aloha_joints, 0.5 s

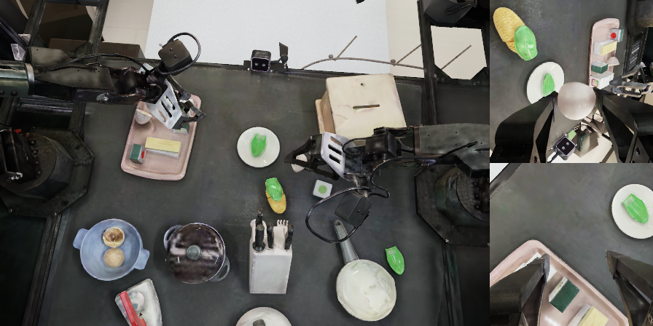R joints 24 -14 51 3 14 -20, -149 -139 94, -27 57 -77, 77 61 17, 56. L joints -1 -15 45 3 17 -93, -18 74 153, -4 -71 -71, -3 -71 71, 35. Camera 168 -21 748, -29 0 -96, -6 100 2
[-0.025, -0.261, 0.778, 0.047, 0.289, -1.615, 0.48, 0.427, -0.244, 0.888, 0.046, 0.249, -0.357, 0.76]

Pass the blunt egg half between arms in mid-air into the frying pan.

[0.331, -0.351, 0.654, -0.031, 1.016, -1.405, 0.14, 0.642, -0.253, 0.688, 0.014, 1.139, -0.549, 0.76]
